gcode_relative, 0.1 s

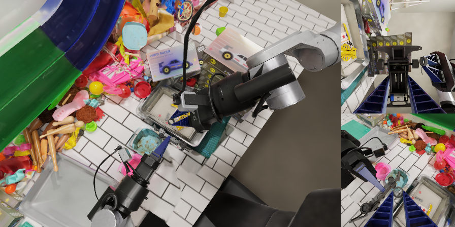R 403 -88 277, 47 59 -65, 77 -63 -1, 20. L 387 -42 212, 17 -99 -1, 0 -1 100, 35. Camera 310 38 771, 22 -26 -94, -76 -66 1

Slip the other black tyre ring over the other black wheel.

T1 G91 G1 X0.2 Y1.4 Z0.8 A0.0 B-0.2 C0.5 S0.0
T2 G91 G1 X0.1 Y0.3 Z0.1 A0.0 B0.0 C0.0 S0.0
